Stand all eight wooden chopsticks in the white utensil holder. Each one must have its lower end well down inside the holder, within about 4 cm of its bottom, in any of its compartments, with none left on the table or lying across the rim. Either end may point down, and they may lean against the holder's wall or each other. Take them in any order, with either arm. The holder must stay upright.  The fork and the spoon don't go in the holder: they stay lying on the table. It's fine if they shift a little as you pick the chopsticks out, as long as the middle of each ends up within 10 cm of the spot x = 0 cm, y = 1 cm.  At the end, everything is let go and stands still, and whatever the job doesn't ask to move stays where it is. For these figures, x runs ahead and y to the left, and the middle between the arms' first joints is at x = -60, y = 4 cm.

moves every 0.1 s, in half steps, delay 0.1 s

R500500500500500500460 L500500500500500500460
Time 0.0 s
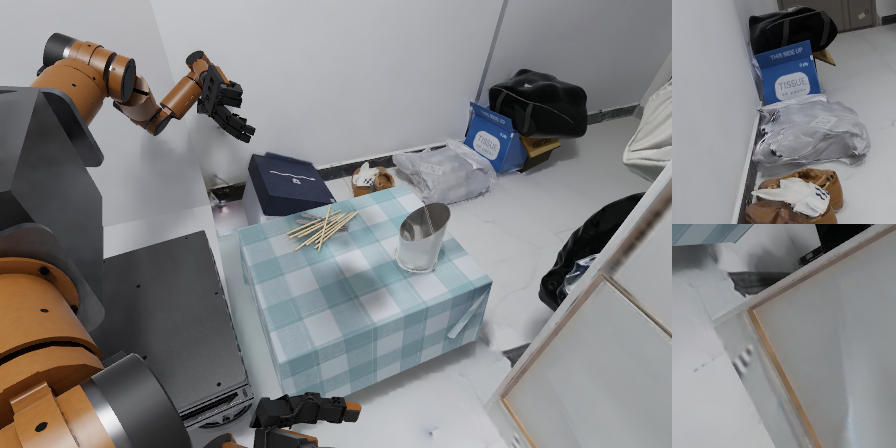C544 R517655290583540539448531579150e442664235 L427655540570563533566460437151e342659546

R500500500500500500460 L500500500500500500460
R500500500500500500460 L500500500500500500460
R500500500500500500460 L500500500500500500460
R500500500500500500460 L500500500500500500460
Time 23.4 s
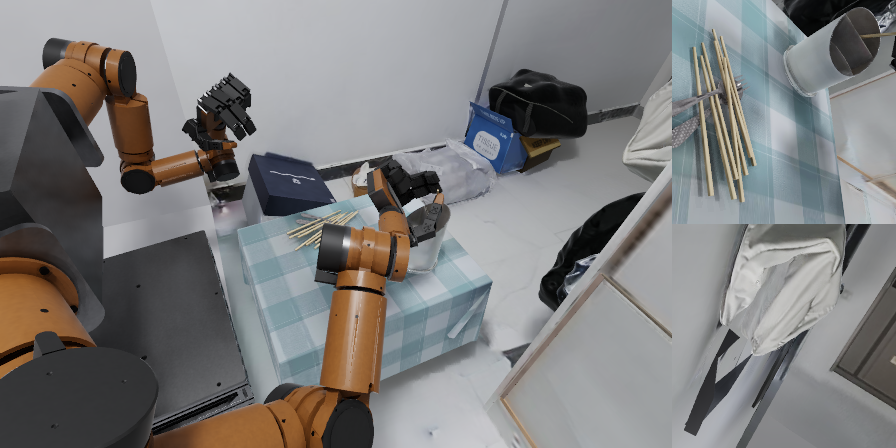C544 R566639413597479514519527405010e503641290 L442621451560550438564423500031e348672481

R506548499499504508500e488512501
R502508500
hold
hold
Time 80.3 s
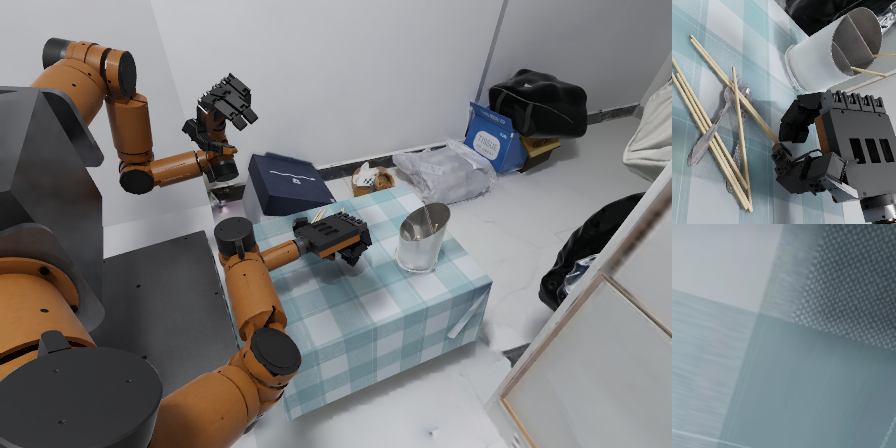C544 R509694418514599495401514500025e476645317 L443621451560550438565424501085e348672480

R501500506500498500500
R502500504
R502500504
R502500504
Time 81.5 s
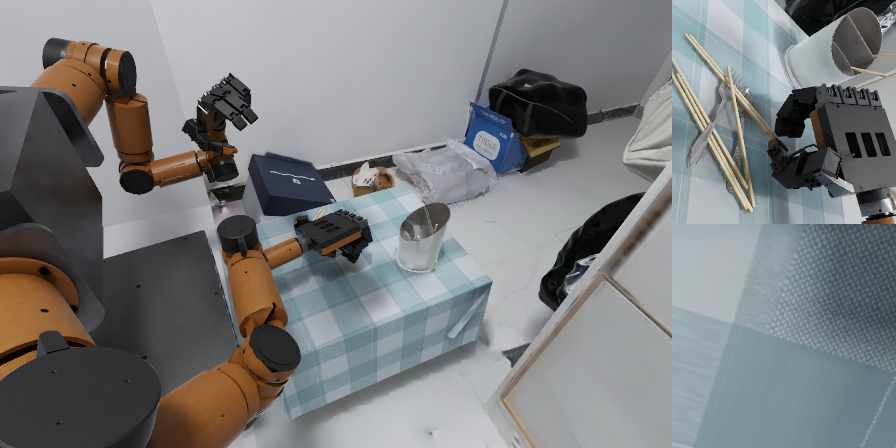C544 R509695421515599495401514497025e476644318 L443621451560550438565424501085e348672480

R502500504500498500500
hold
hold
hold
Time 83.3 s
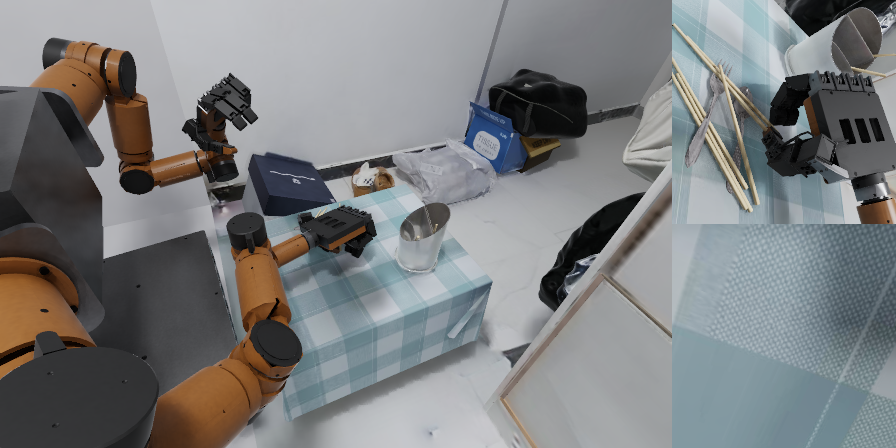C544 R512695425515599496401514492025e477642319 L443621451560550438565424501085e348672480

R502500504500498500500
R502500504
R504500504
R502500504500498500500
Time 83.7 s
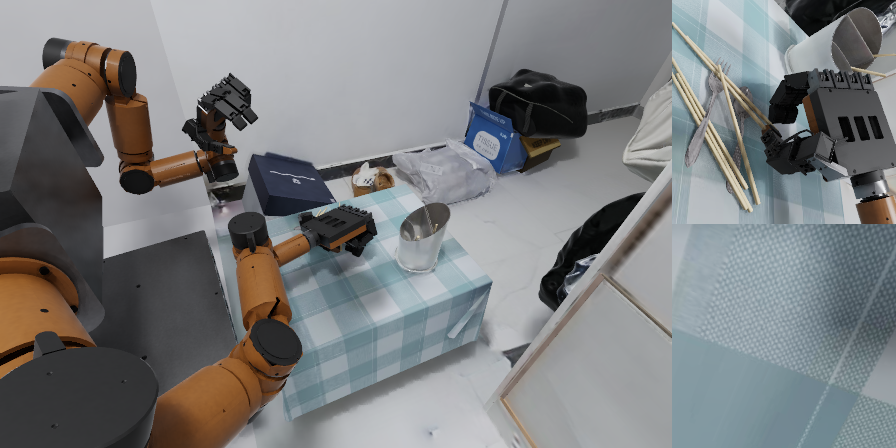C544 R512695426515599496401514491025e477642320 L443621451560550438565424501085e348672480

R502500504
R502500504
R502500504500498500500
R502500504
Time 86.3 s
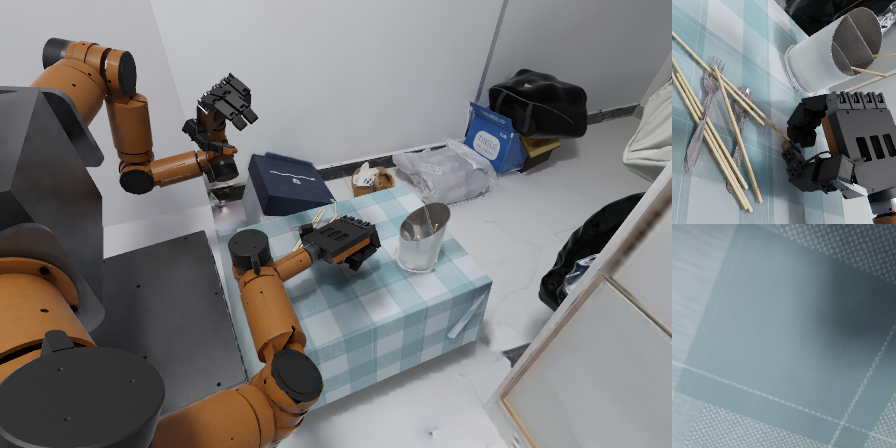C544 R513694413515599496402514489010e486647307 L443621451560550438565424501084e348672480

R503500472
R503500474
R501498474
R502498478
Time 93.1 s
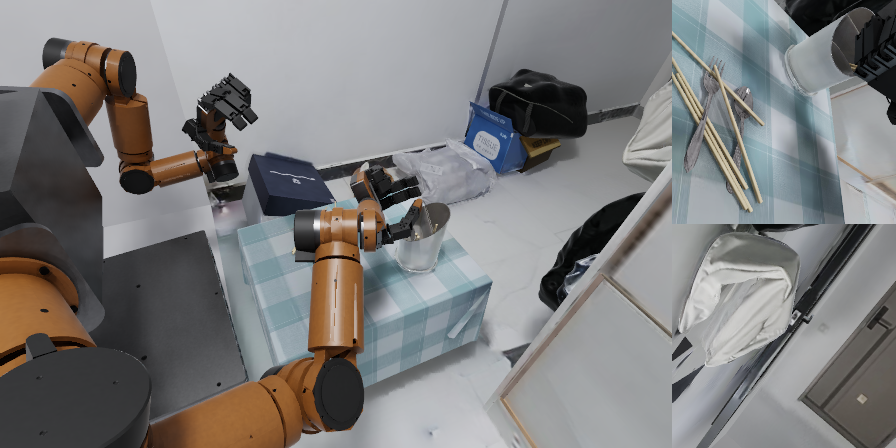C544 R555643423598484515517510402025e501636301 L443621451560550438565424501084e348672480

hold
R498488498
R496478496
R498472496
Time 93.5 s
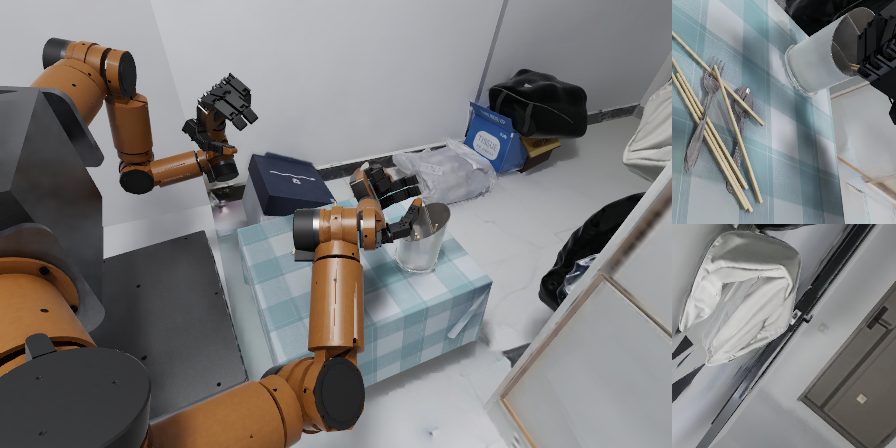C544 R555641422598485515517510402025e502636301 L443621451560550438565424501084e348672480

R498476496
R496476496
R496474496
R498472496e495500509
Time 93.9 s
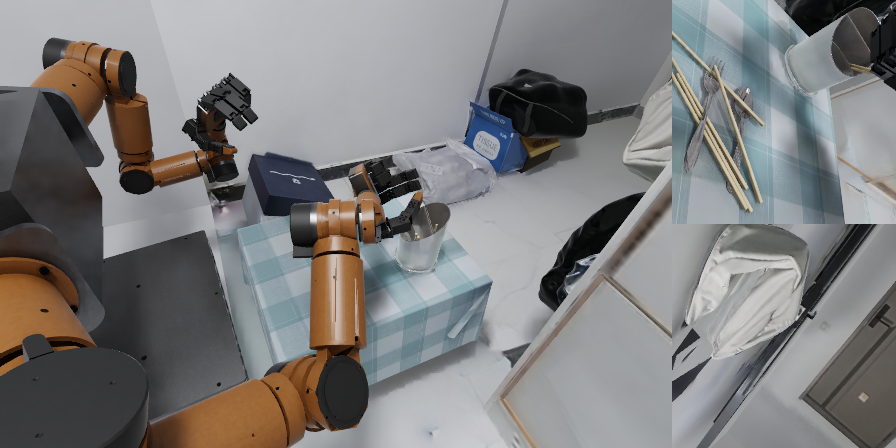C544 R554636421598484515517510402025e502634302 L443621451560550438565424501084e348672480

R498476496e493504511
R496488500
hold
hold
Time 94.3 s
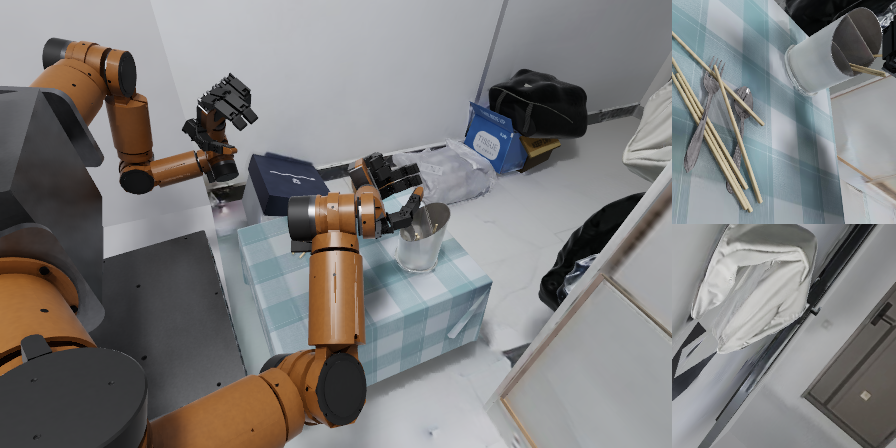C544 R554633421598484515517510402025e502634303 L443621451560550438565424501084e348672480

hold
R496500502502500502500e500500500
R485502510504496504500e498502500
R467506525507492507500e494506501
R452508535513490511500e490512501
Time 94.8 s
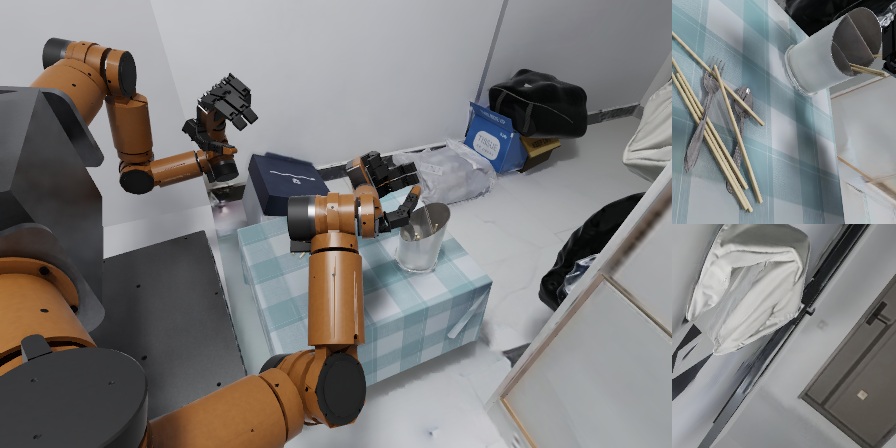C544 R550633424598487517519514403025e501635303 L443621451560550438565424501084e348672480

R437508541519488514500e488516501
R424508546522486519500e486518498
R414508549524484523500e484520500
R408504546525484525500e480522502
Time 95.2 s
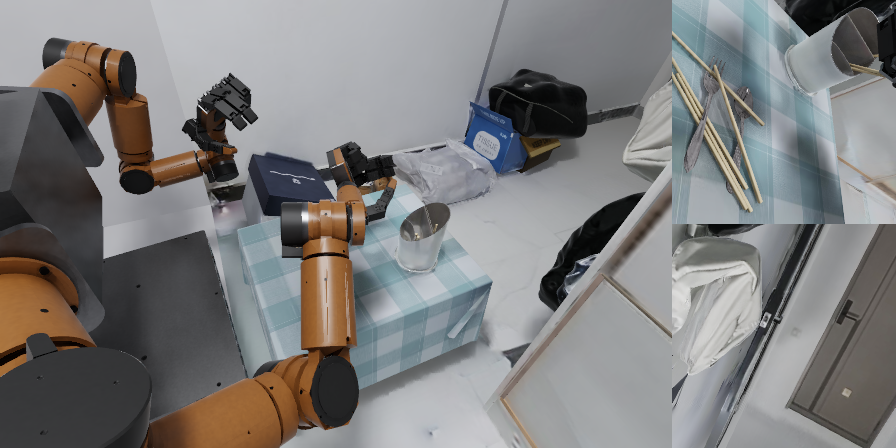C544 R534634434596497526526533409025e498639303 L443621451560550438565424501084e348672480

R405502544529486529500e478524500
R405498538530488534500e476526499
R410496530530492538500e472528499
R419496523531494544500e470528499
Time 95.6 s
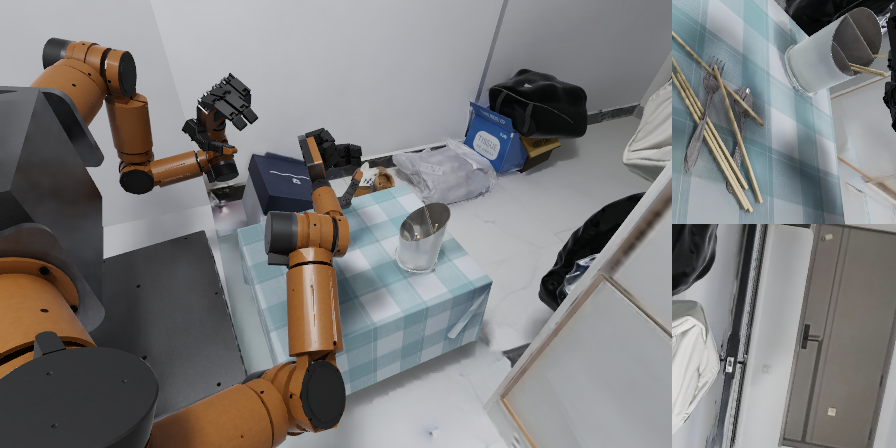C544 R514633442592514536521560422025e493644303 L443621451560550438565424501084e348672480

R428498516531498546500e470528497
R441502508529504549500e468528496
R452510499527506549500e466528496
R467520492523510549500e468526494
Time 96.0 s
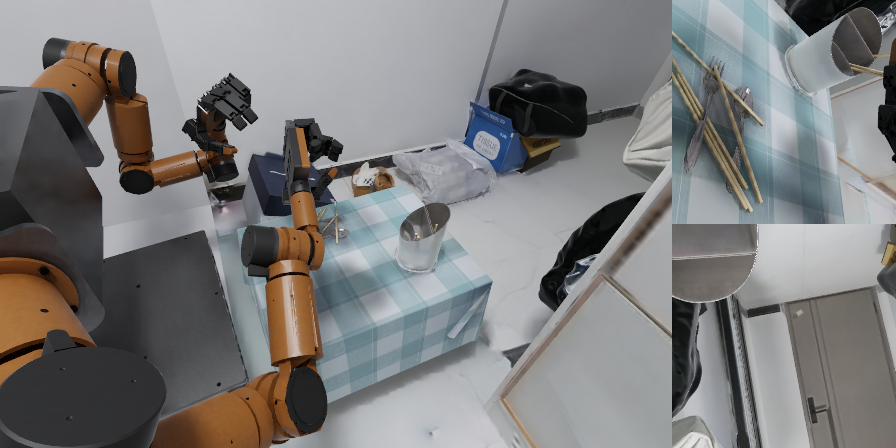C544 R501633444584537540494579439025e486650302 L443621451560550438565424501084e348672480

R479532486520516555500e464526496
R486546480516518552500e462526494
R491562475510520551500e462524494
R496574467506524551500e464522494
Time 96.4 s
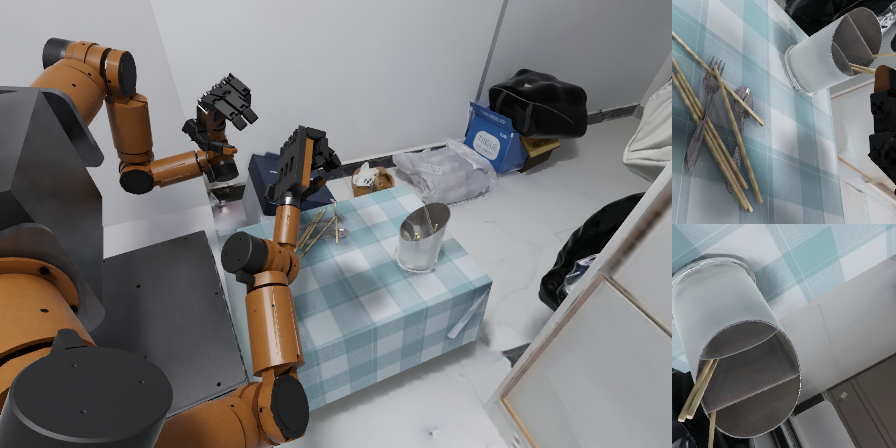C544 R498642440569563536454576453025e479656301 L443621451560550438565424501084e348672480

R494586463502524551500e465520492
R490594459497524548500e465520492
R487596454493524544500e467518492
R481598452492524539500e469514493
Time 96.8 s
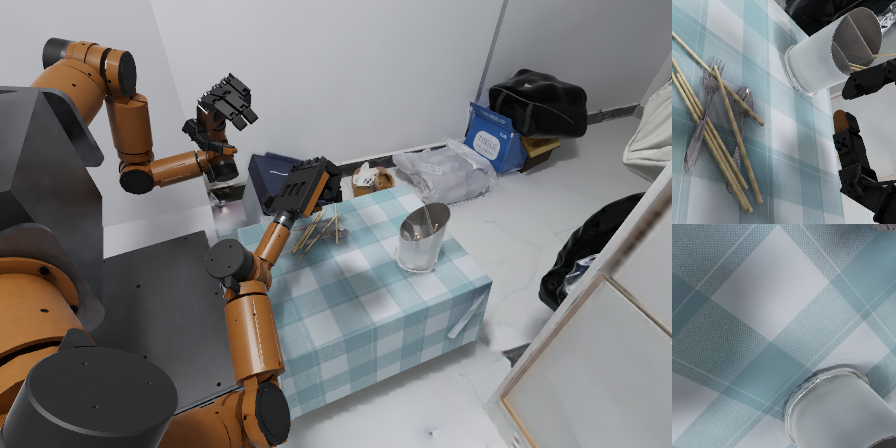C544 R497661431547585523422552465025e471660300 L443621451560550438565424501084e348672480

R477596449490522537500e470512495
R473590451488520533500e475512493
R473580453489518527500e476510495
R472566459489514523500e481508494
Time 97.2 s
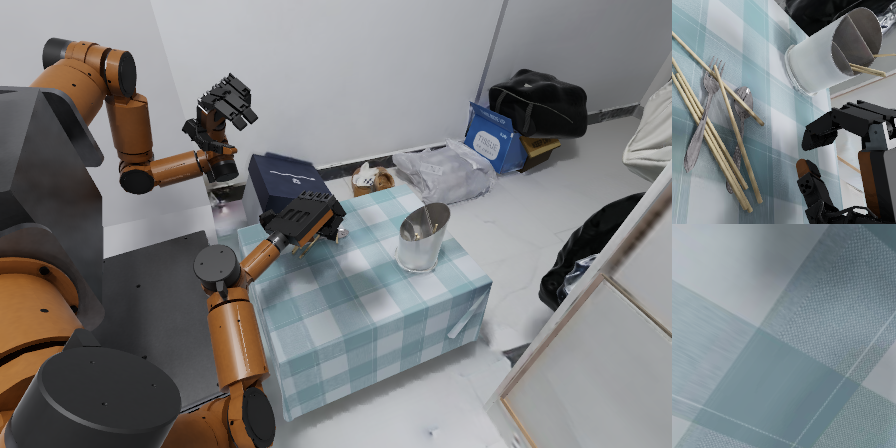C544 R492681420527596510407529475025e466662299 L443621451560550438565424501084e348672480

R476554465490510519500e484506496
R483538474492508513500e490504497
R490520485495504506500e494502499
R494506495e498500500
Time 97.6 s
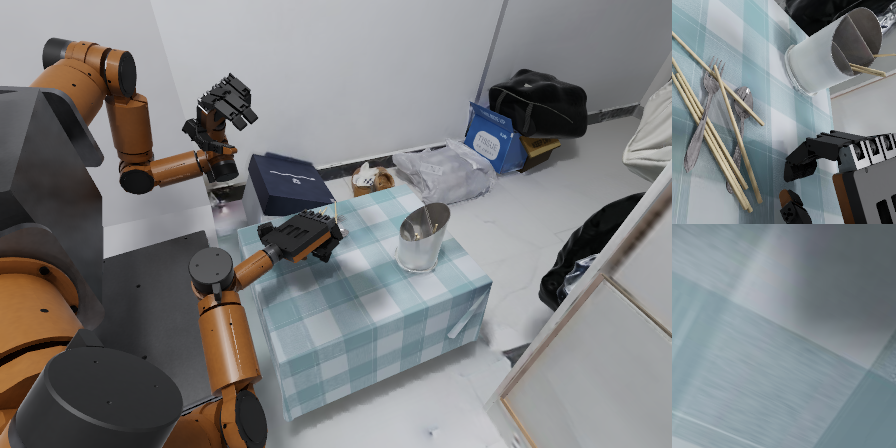C544 R488689414518598503404518480025e463663298 L443621451560550438565424501084e348672480

hold
hold
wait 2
R492508503
R481514508
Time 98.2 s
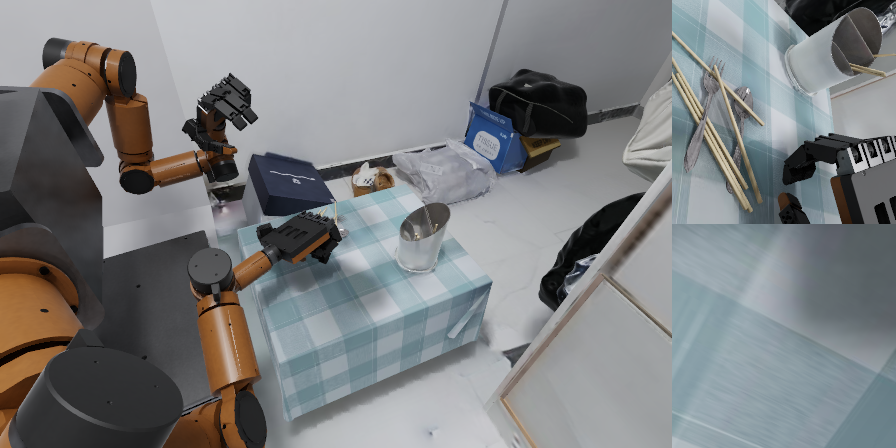C544 R488690414518598503404518480025e463663299 L443621451560550438565424501084e348672480

R477514510
R477514510e511484523
R483510508e521482525
R493508509
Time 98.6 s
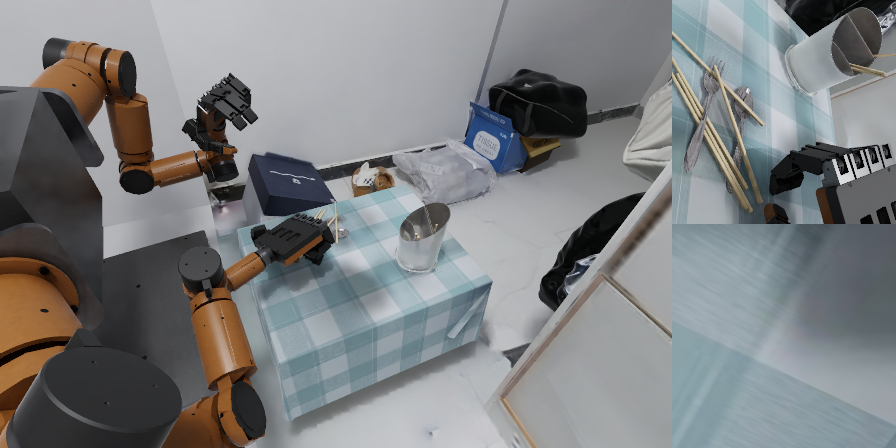C544 R483693416517598503404518480025e462661302 L443621451560550438565424501084e348672480

R495518509
R497514506
R498506502e519486514
R502502500e528482515
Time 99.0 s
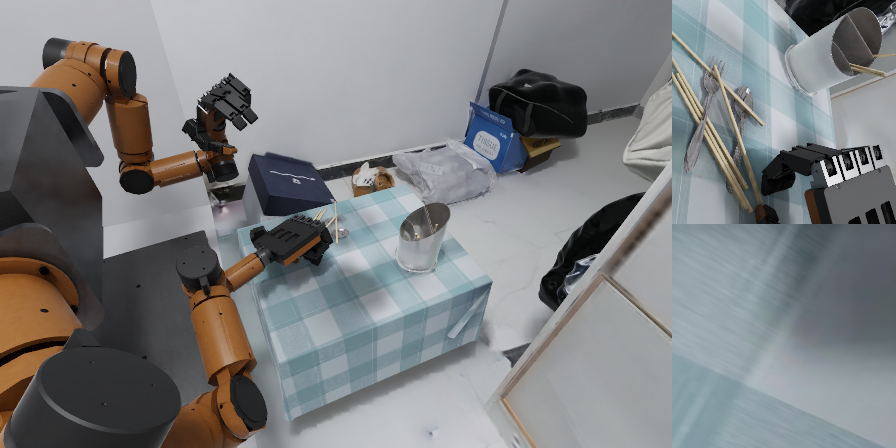C544 R482696417517599503404517480025e463660304 L443621451560550438565424501084e348672480

R510498503
R514500500500502500500
R517500494500504500500
R519500492500506500500e517488508
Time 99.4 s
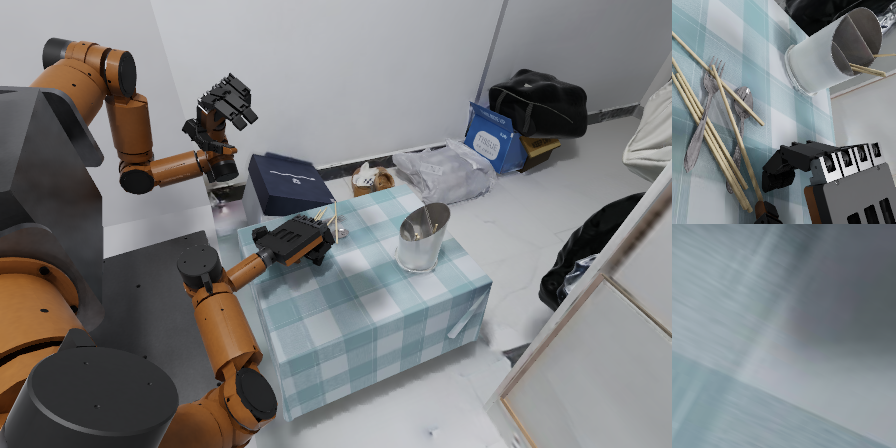C544 R485695417518598503403518481025e467658306 L443621451560550438565424501084e348672480

R519500494500506500500e521486512
R519498494500504498500
R513500495500504500500
R512500497
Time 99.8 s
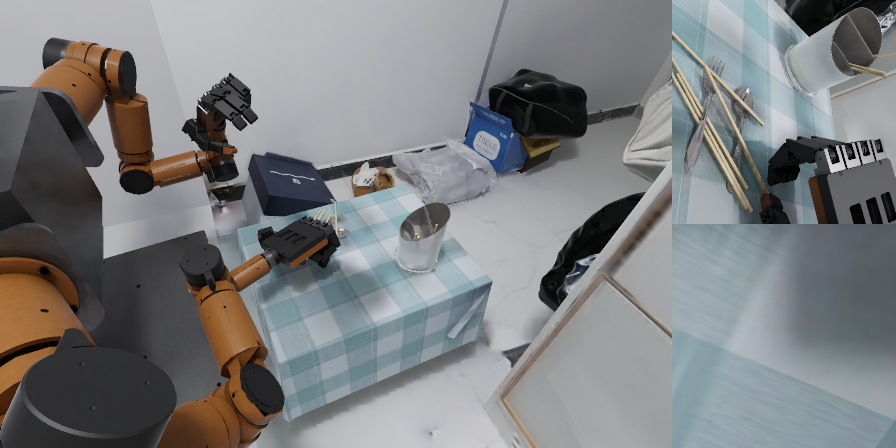C544 R488696416518598502403518485025e470656307 L443621451560550438565424501084e348672480

R514500498500504500500e515488510
R515500496e517486512
R512498497
R510500499500502500500
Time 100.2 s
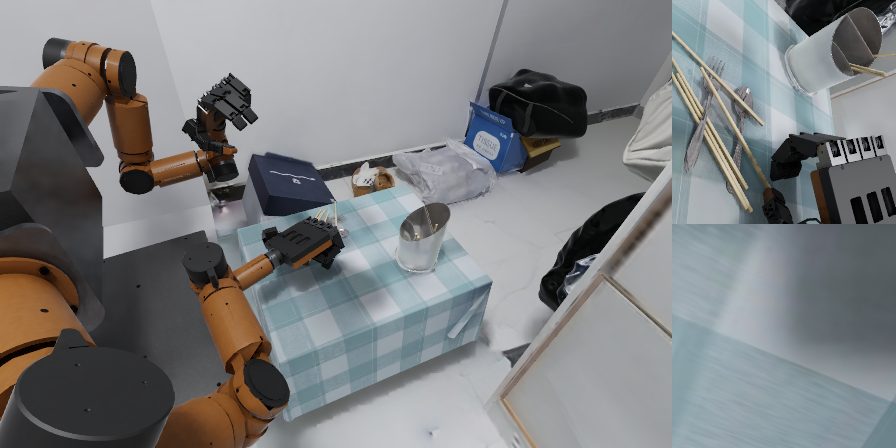C544 R491695415518598502403518486025e472655308 L443621451560550438565424501084e348672480

R508500499
R506500499500502500500
R508500499e511488511
R508500499e513486511
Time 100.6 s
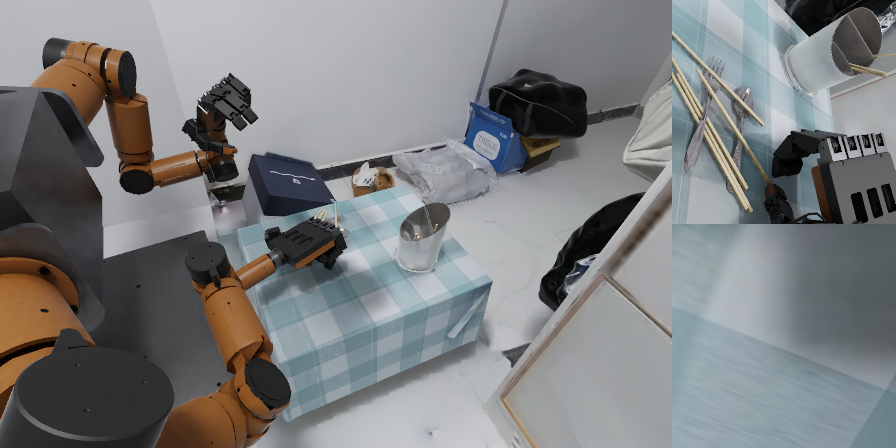C544 R492696415517599502402517488025e472654308 L443621451560550438565424501084e348672480

R508498501500502498500
R506498501
R504500500
R504500498
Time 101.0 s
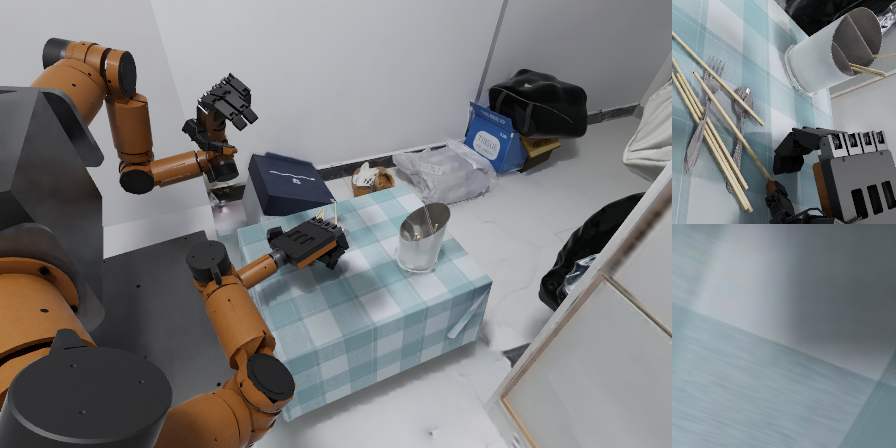C544 R494695415518598502402518489025e474652310 L443621451560550438565424501084e348672480

R504500498e511488509
R506500501e513486511
R508498501
R506500501
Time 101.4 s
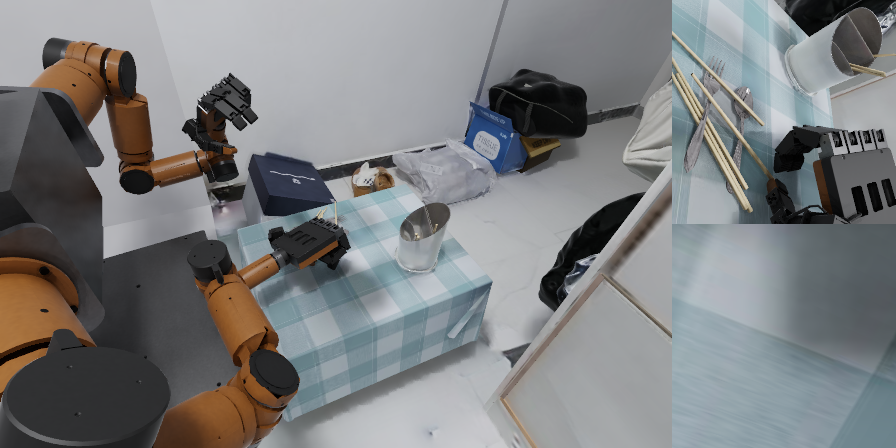C544 R495695415518598502402518489025e476651310 L443621451560550438565424501084e348672480

R504500500500502500500
R504500498
R504500500
R504500500e509490507
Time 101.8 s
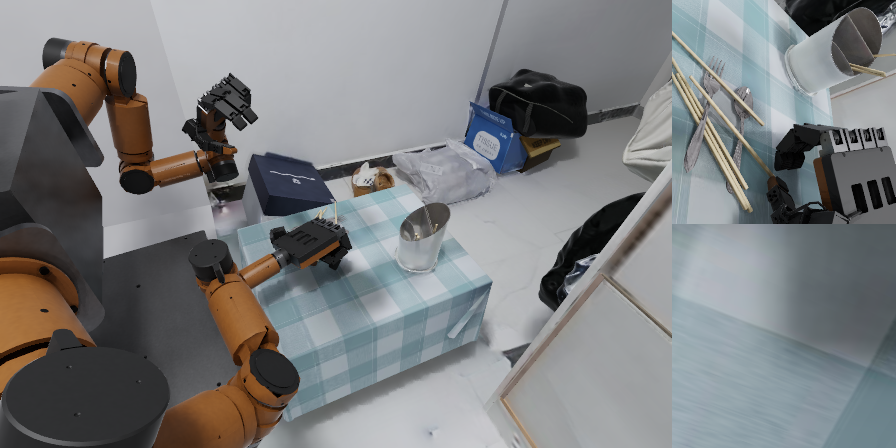C544 R496696415518598502402518490025e476650311 L443621451560550438565424501084e348672480

R504500500e509488509
hold
hold
hold
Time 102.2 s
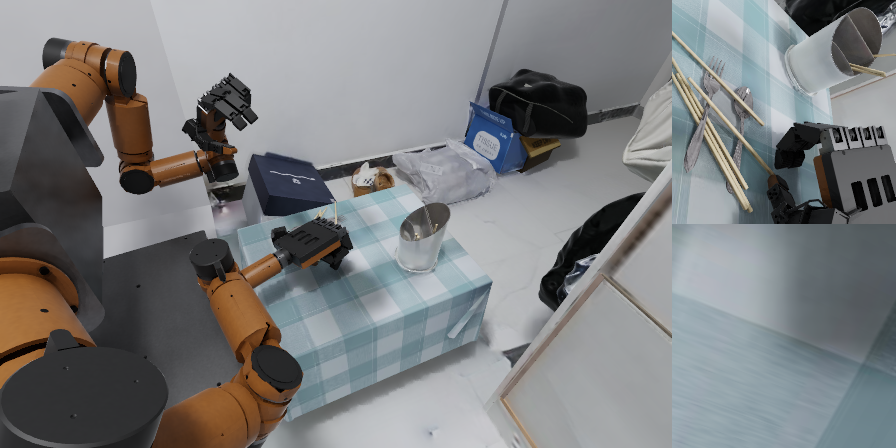C544 R496695415518598502402518490025e477649312 L443621451560550438565424501084e348672480

hold
R497500508
R492498513
R494498521
R497500528500498500500
R499500528500496500500
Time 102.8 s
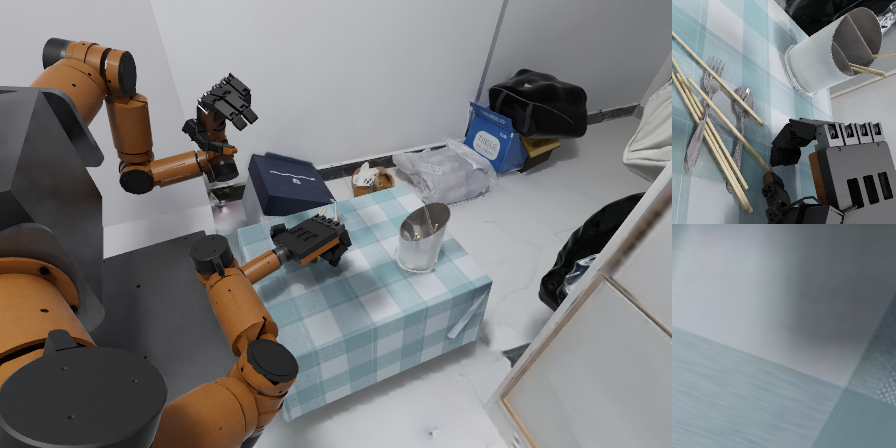C544 R495696420518598502402518489025e474648315 L443621451560550438565424501084e348672480

R499500528
R500498516
R502500514500498500500
R506502521
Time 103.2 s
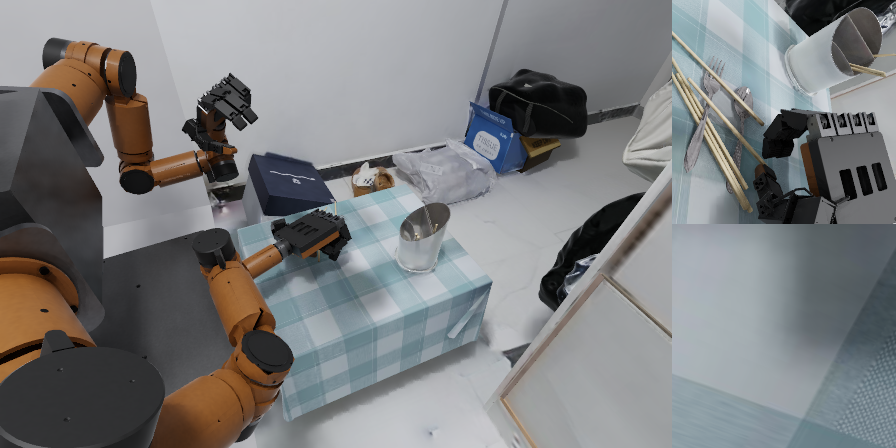C544 R496696424518598502402518487025e473646317 L443621451560550438565424501084e348672480

R505502513
R500504504
R500504500500498500493
R500504500500498500493
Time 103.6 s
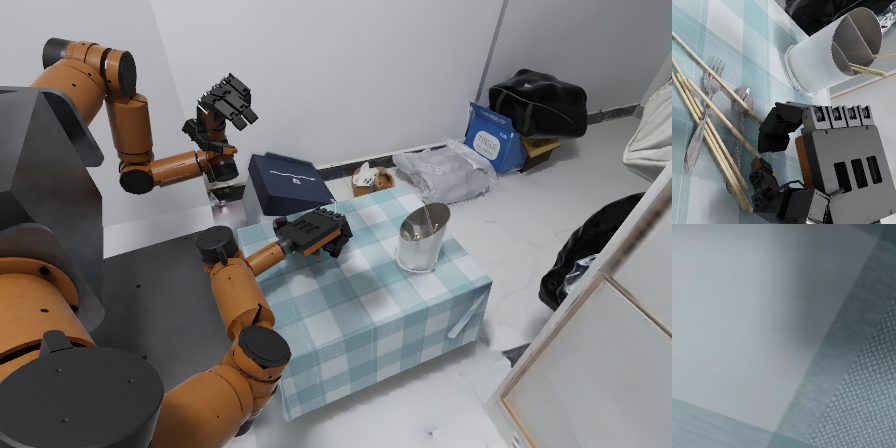C544 R496696425518598502403518486019e472646319 L443621451560550438565424501084e348672480

R500502500500500500492
R500502500500500500492
hold
hold
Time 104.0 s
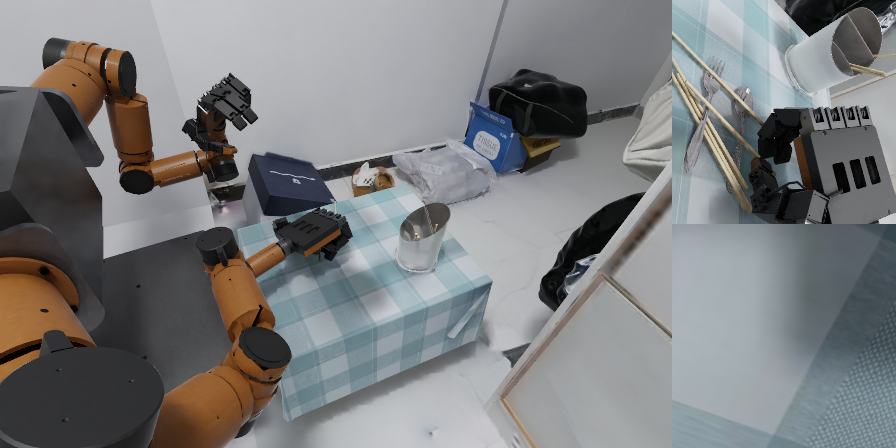C544 R496696425518598502403518486009e472646318 L443621451560550438565424501084e348672480

R500488498
R500476498
R502472498
R502472498
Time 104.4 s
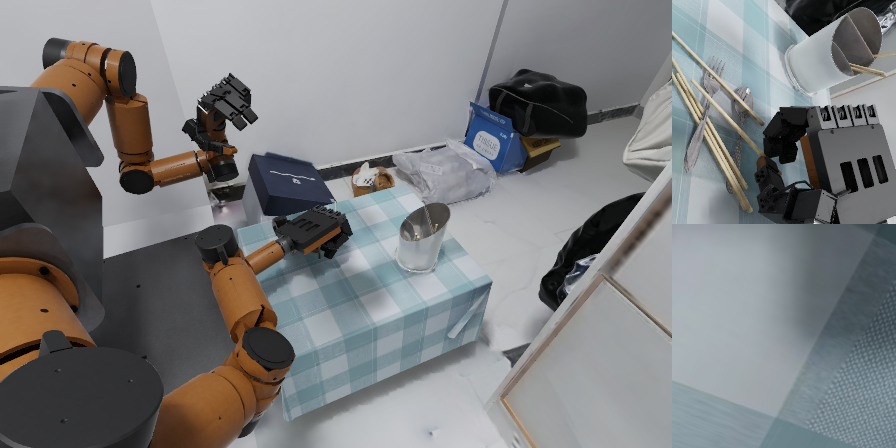C544 R496693425518598502403518486009e474645318 L443621451560550438565424501084e348672480

R502484500
R500484500
R500476498
R502472498
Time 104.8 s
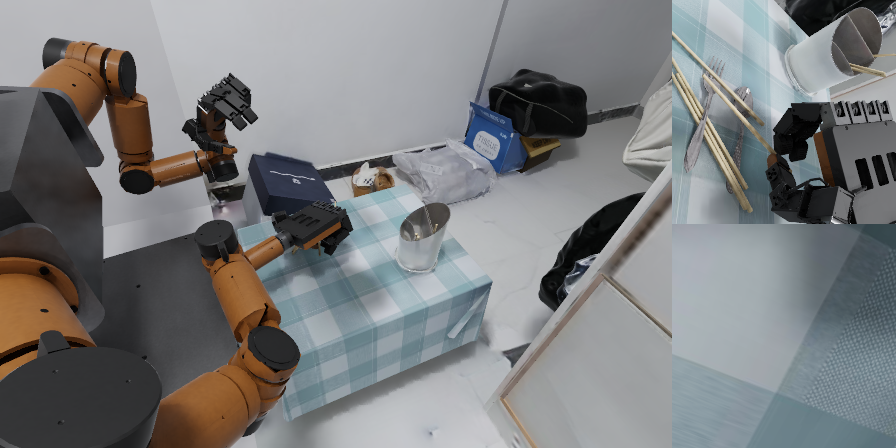C544 R496688424518598502403518486009e476644318 L443621451560550438565424501084e348672480

R502472500
R502484500
R500496500
hold
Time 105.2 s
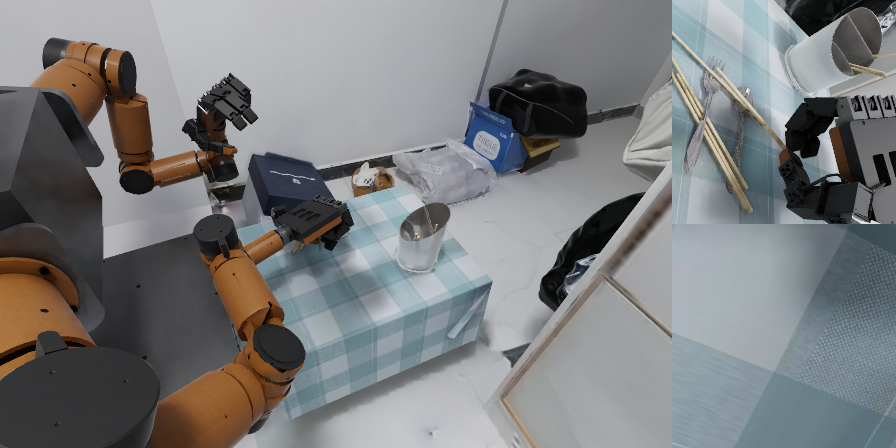C544 R497685424518598502403518486009e478643318 L443621451560550438565424501084e348672480

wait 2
R502496504e500498502
R503488510502496498500e502498500
R504476521505492494500e506500497
R509466529505488491500e509498495
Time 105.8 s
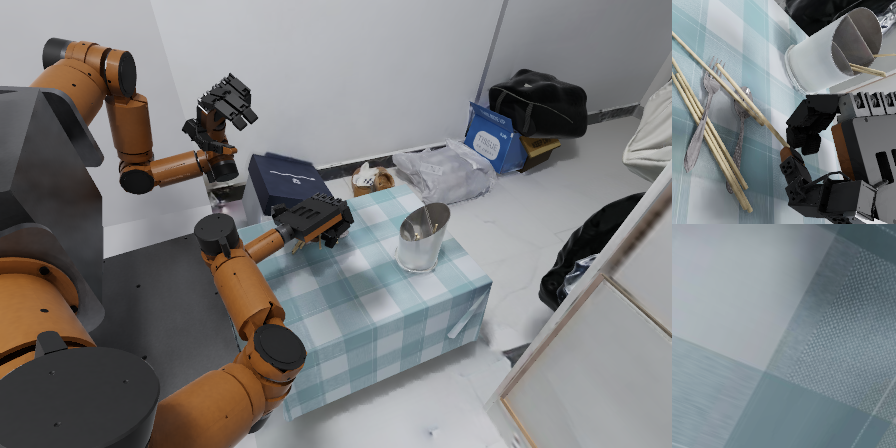C544 R497681428521598505404521482009e479643317 L443621451560550438565424501084e348672480

R510454535507484489500e513498493
R510444539510482485500e515498492
R511434544510480481500e517498490
R511424545509476477500e519496488
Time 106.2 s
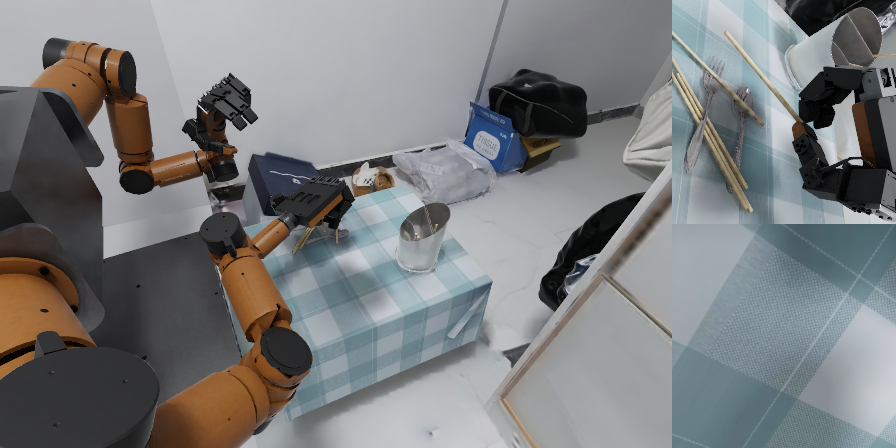C544 R499670436530594514410533472009e482642315 L443621451560550438565424501084e348672480

R509416543509474473500e524496487
R508410537509474471500e524496485
R506408533508474467500e524494483
R505408527506474462500e526494483
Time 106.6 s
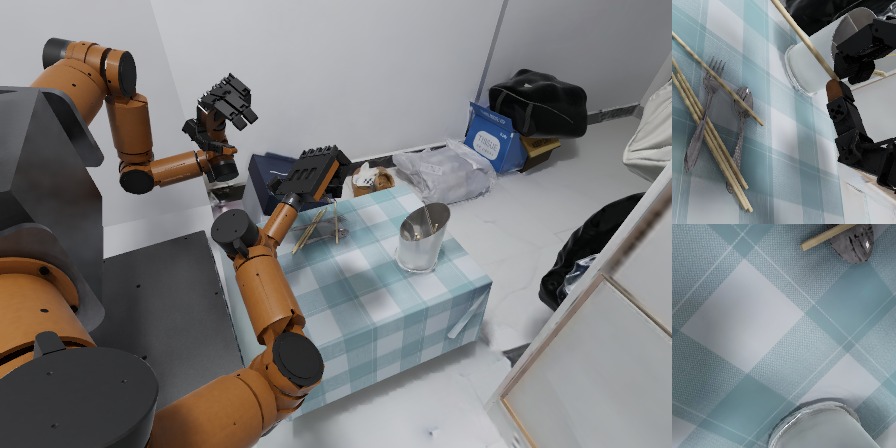C544 R500650445546584528428554457009e487642312 L443621451560550438565424501084e348672480

R504410519505474458500e526494481
R505416513501476454500e526494479
R506424505499478452500e526492479
R508432497498480449500e527492477
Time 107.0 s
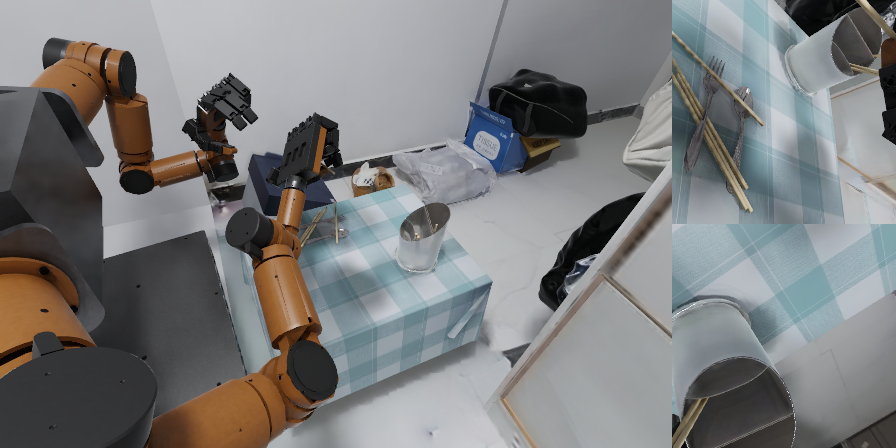C544 R500632448566564540460575447009e493640308 L443621451560550438565424501084e348672480

R515442490492484447500e527492477
R522452484490488447500e527490477
R528464479488490448500e525490477
R537476474484494448500e523492474
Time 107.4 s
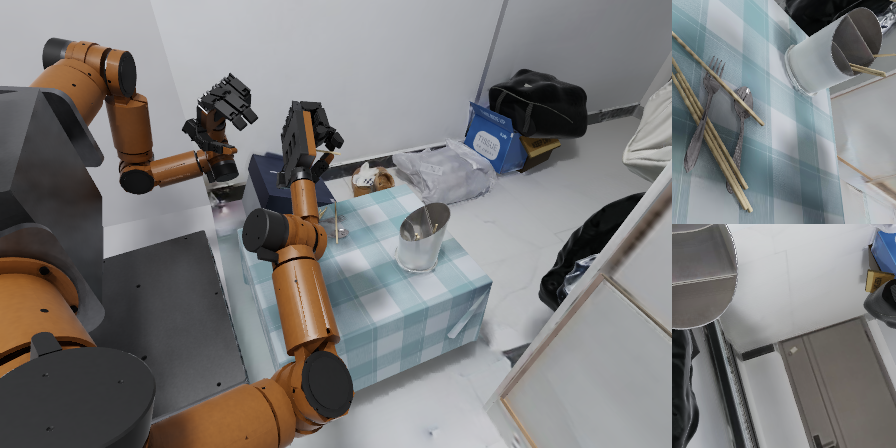C544 R504622444582536544499578438009e498638302 L443621451560550438565424501084e348672480

R548480469484496448500e523492474
R559488460479500437500e523492472
R565490457479504455500e521490474
R575496456477508453500e519490476
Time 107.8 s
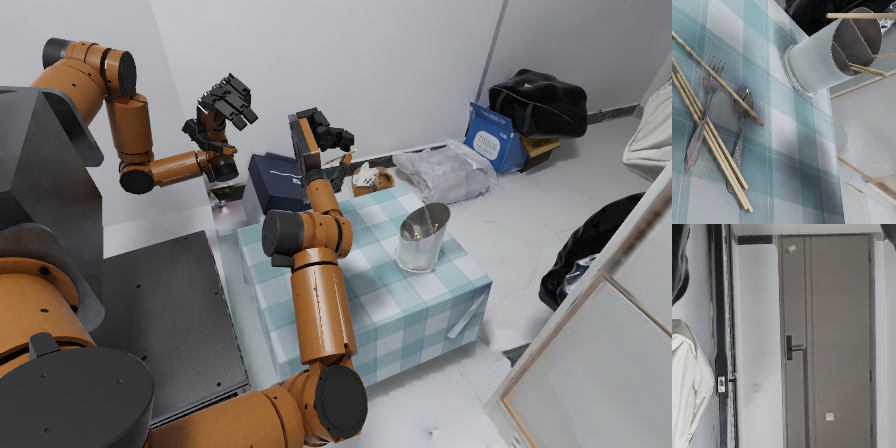C544 R516620437591508541527563427009e503637297 L443621451560550438565424501084e348672480

R580498452477508455500e519490478
R582498449478510461500e517492478
R583498445478514465500e514494479
R581498445479514470500e512494481
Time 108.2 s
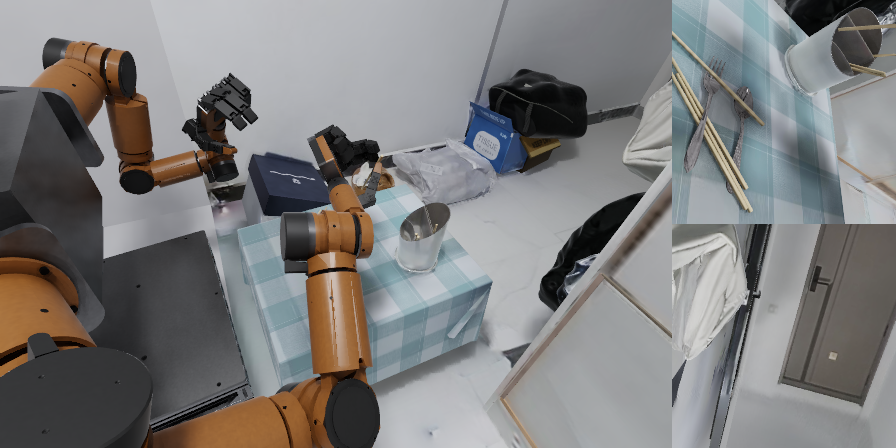C544 R535620424593484533537535414009e507635292 L443621451560550438565424501084e348672480

R572494448483512474500e510494483
R568494449482514478500e510494485
R557496456486512482500e507494489
R546494463489510487500e505496491
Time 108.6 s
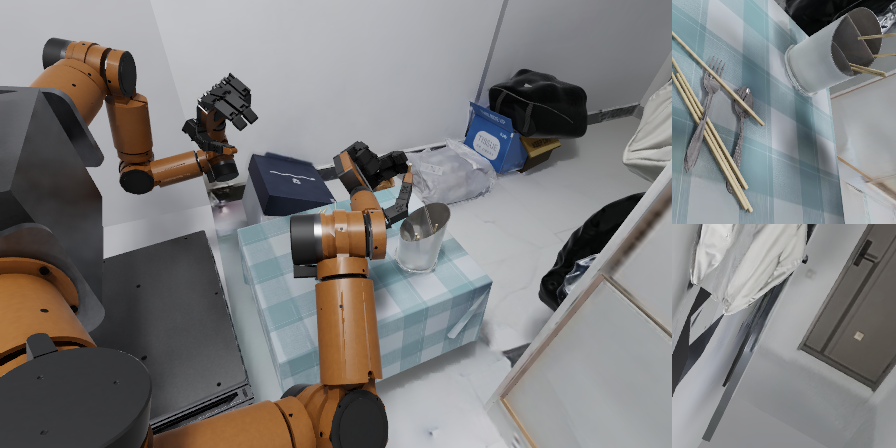C544 R548619415592474528534520408009e509634289 L443621451560550438565424501084e348672480

R533496471491508491500e505498492
R518496486497504494500e502498496
R507498495e500500498
hold
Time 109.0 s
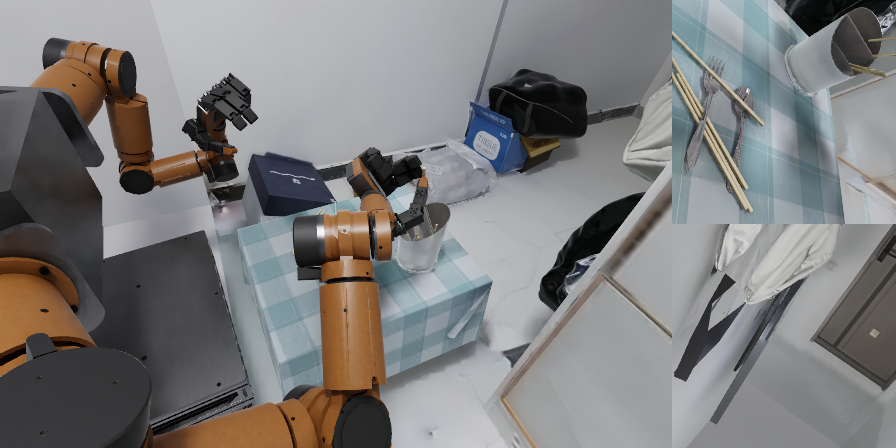C544 R552618411592470526531515406009e509633288 L443621451560550438565424501084e348672480

hold
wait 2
R503514508498502502500e497498510
R513550532491508505500e486502533
R514588554485512508500e473504559
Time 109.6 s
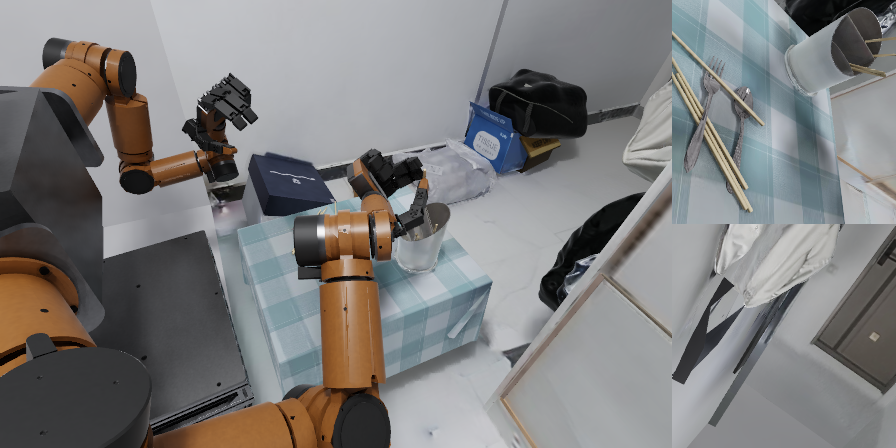C544 R554623414593473523528513405009e507634292 L443621451560550438565424501084e348672480

R509610565483516508500e462504574
R501608563481516504500e458504574
R493588549484512498500e461502562
R491552529490506499500e474500537
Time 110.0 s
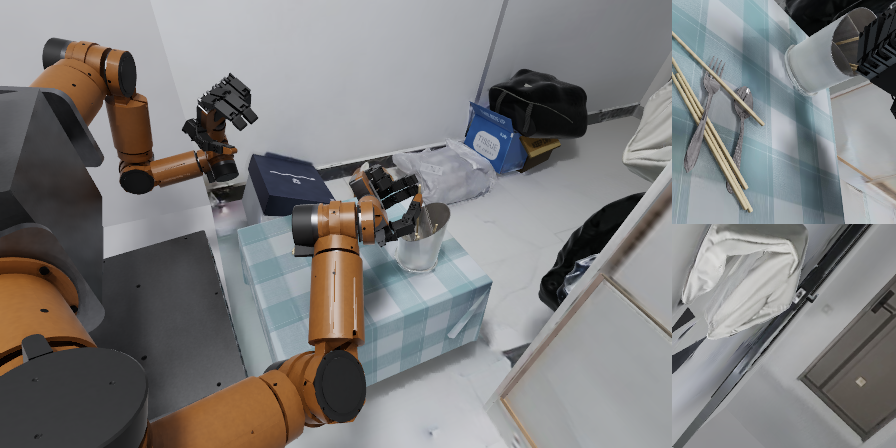C544 R555645426596478515516502401009e501634304 L443621451560550438565424501084e348672480

R495520511e488500515
R500502502
R500500500
hold
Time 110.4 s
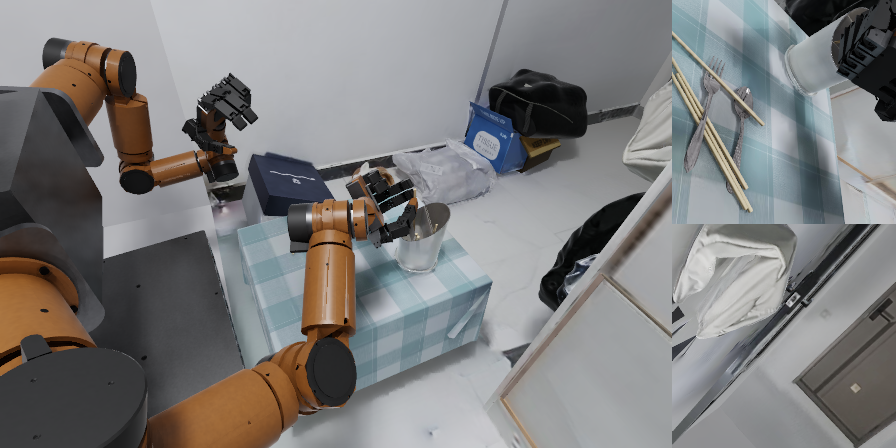C544 R555647427596478516516500401009e498634308 L443621451560550438565424501084e348672480

hold
R500500500500500500517
R500500500500500500517
hold
hold
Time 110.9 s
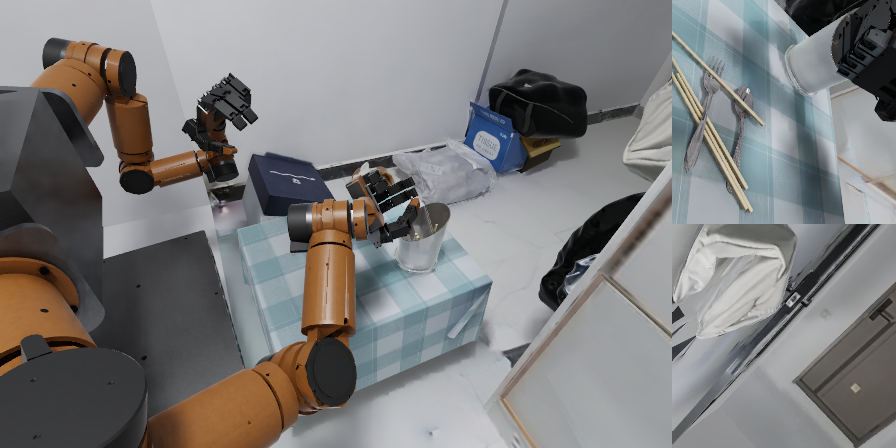C544 R555647427596478516516500401026e499634308 L443621451560550438565424501084e348672480

hold
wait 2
R498488500
R496476498
R496472498
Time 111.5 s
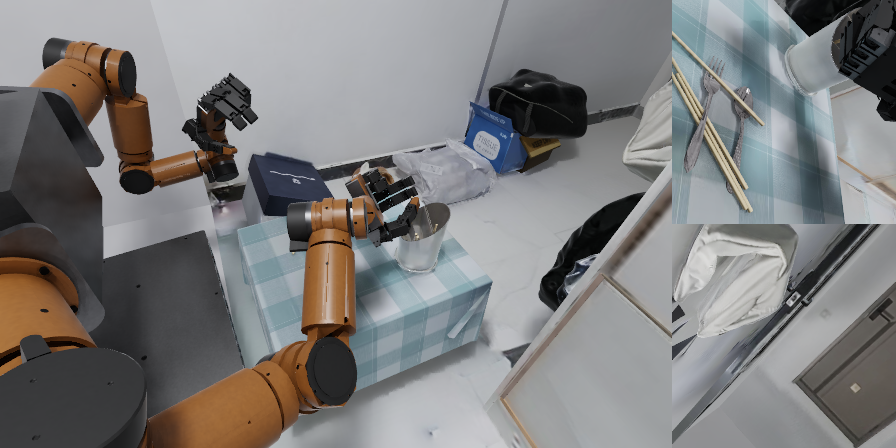C544 R554645427596479516516500401025e499633308 L443621451560550438565424501084e348672480

R496472498
R496472498
R498482498e493504507
R498482498e491504509
